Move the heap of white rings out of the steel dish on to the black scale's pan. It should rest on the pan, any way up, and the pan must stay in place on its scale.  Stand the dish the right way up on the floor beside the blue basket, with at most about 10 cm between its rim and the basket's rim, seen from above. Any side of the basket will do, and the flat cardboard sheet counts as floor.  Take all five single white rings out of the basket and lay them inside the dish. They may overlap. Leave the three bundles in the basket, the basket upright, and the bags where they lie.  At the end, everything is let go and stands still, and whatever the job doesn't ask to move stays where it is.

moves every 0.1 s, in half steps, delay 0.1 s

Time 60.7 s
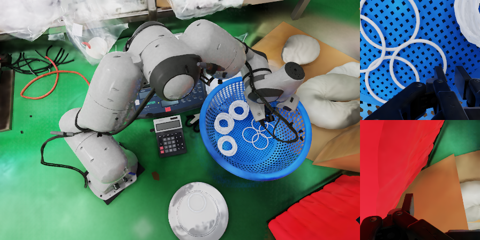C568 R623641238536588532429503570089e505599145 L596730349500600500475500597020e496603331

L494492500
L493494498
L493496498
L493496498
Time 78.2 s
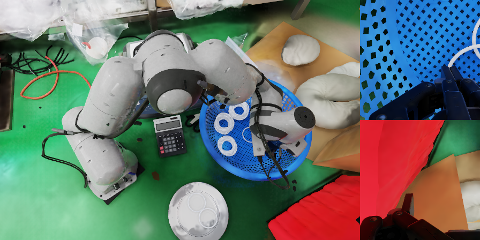C568 R623641238536588532429503570089e505599145 L596732312500600501502499600005e499600322

L455380531
L449402526
L451440514
L457470503
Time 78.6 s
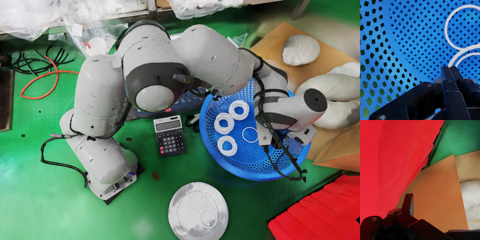C568 R623641238536588532429503570089e505599145 L596713317502600501501499600005e490592320

L464488495495504504495
L468496491495502504495
L476494494
L486492499
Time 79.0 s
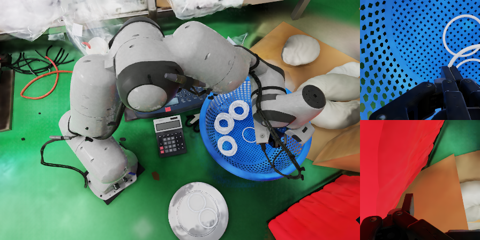C568 R623641238536588532429503570089e505599145 L592712317500600500502500600005e487589319

L493492501
L498494501
hold
hold
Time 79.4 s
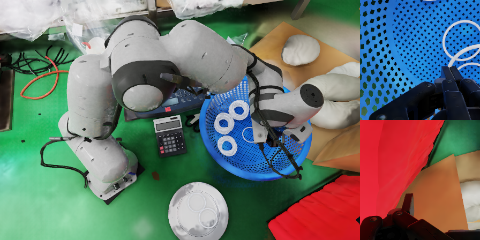C568 R623641238536588532429503570089e505599145 L590711317500600500502500600005e486588318

L503502500
L503502500
L503502500
L503502500
L503502500
L503502500
L503502500
L503502500
L503502500
L503502500
L503502500
L503502500
L504502499
L503502500
L503502500
L488488492500496500495
L471476485500492500495
L437448470500484500495
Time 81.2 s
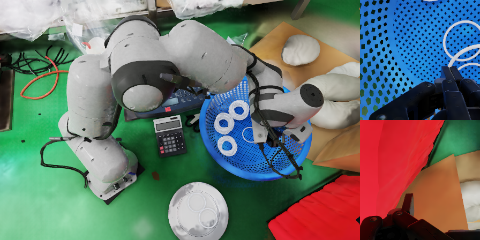C568 R623641238536588532429503570089e505599145 L590710316500600499502501600005e485587317

L402422458503478500495
L367406441507470499495
L343400429511464501495
L333416414514460501495
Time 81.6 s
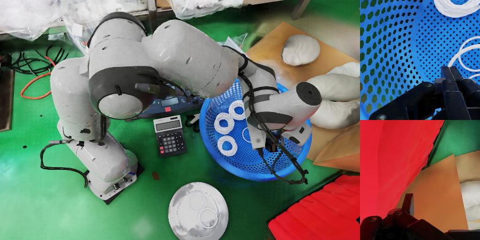C568 R623641238536588532429503570089e505599145 L582702307499600493492507599005e476581310

L332434404517456501495
L344458394518454500495
L356474386517454498495
L368492381516454497495
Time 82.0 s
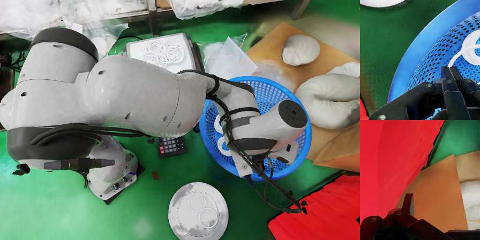C568 R623641238536588532429503570089e505599145 L562693288498600493472506596005e457573289

L377506379515454495495
L385528385515458495495
L392544387515462495495
L402568397513468494495
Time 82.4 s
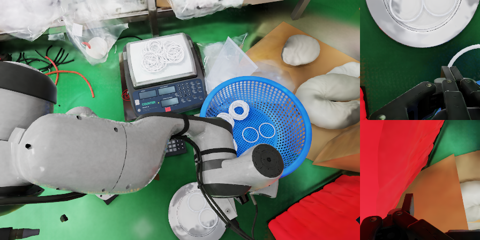C568 R623641238536588532429503570089e505599145 L544695265496600495454503589005e441574274

L416586403511474491495
L426602408509476489495
L433610410508478491495
L444606417506480492495
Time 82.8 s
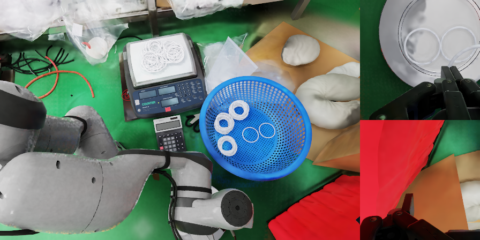C568 R623641238536588532429503570089e505599145 L529708247497600499444499583005e436576269

L455602420502482493495
L477592446499486496495
L491584463496492495495
L506566476493494495495
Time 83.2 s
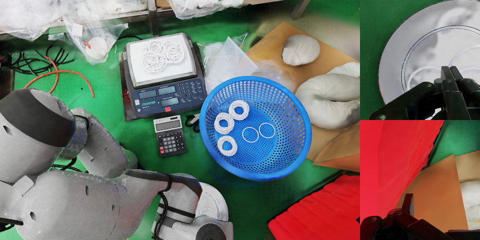C568 R623641238536588532429503570089e505599145 L520723236498600503438496578005e445576267

L512554484495496494495e545520461
L515546490496498493495
L519538494501500492495
L524526500504502489495
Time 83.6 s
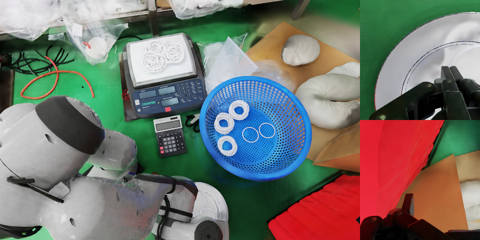C568 R623641238536588532429503570089e505599145 L518731234495600498436498576005e453577266

L528516502505504490495
L528508499505504490495
L530504498504502489495
L527502498502502490495
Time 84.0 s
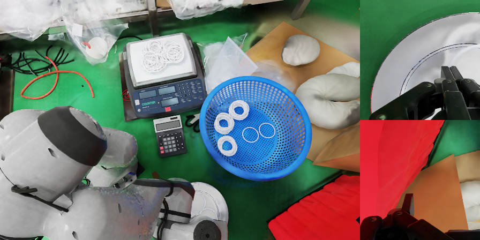C568 R623641238536588532429503570089e505599145 L518733234496600499436498577005e454579262

L526502499502502490495
L521502500503502492495
L517502501503502495495
L510502499
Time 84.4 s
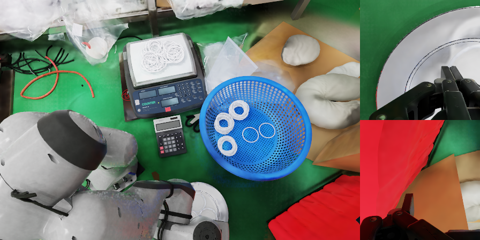C568 R623641238536588532429503570089e505599145 L520734234499600499436500577005e454579261

L506502500
hold
hold
hold
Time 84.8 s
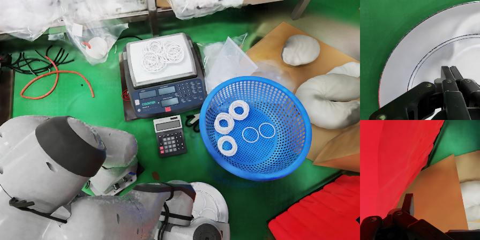C568 R623641238536588532429503570089e505599145 L522734234500600501437500578005e453580259

hold
L496498498
L497498497
L497498497
L497498497
L496498498
L496498498
L496498498
L496498498
L496498498
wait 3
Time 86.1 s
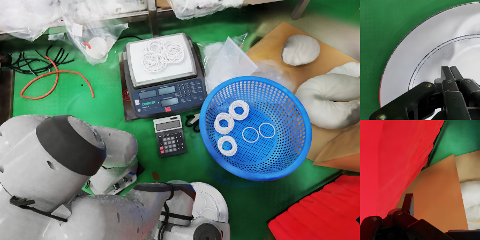C568 R623641238536588532429503570089e505599145 L522734234500600500437500577005e454580260

hold
L498500504
L498500504
L498500504500500500516
L498498501500500500516
L500480503500500500515
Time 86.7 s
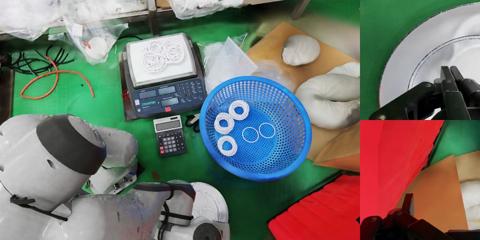C568 R623641238536588532429503570089e505599145 L521734234500600500437500577010e453580260

L501462502500500500506
L506426513
L506396522
L517380554497502505500e398476557
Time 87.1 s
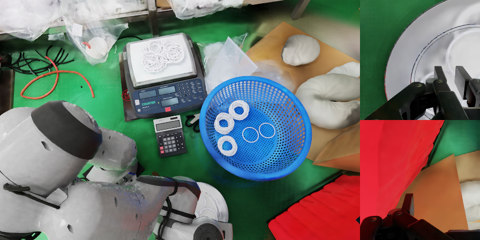C568 R623641238536588532429503570089e505599145 L524729235503600501438501578021e452578264

L532366586498506507500e375490527
L557346615501512504500e362498503
L580324632502516499500e362504493
L600314643500518494500e379506489
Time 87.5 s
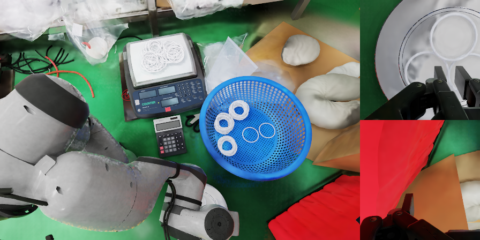C568 R623641238536588532429503570089e505599145 L526719244497600500438498578021e447575272

L603318643501518492500e407506488
L595352643502520493500
L582396641505520496500
L579436643506520500500
